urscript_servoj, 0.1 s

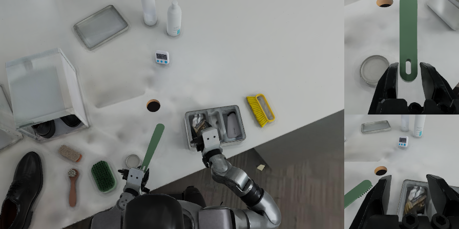R joints -7 -55 4 -48 76 37 -37, 289 -129 217, 90 27 -36, 28 -96 -1, 44. L joints 27 29 -30 -50 -14 39 17, 175 70 85, 76 -31 -57, -37 -93 0, 26. Camera 34 -37 1066, 33 0 -94, -4 -100 -1
servoj([-0.1236, -0.9522, 0.0757, -0.8364, 1.3255, 0.6530, -0.6477]) # right
rq_move(118) # right
servoj([0.4699, 0.5046, -0.5156, -0.8762, -0.2488, 0.6746, 0.3004]) # left
rq_move(175) # left

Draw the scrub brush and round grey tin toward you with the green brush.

servoj([0.3940, 0.4739, -0.5584, -0.7984, -0.2289, 0.6638, 0.2894]) # left
rq_move(255) # left
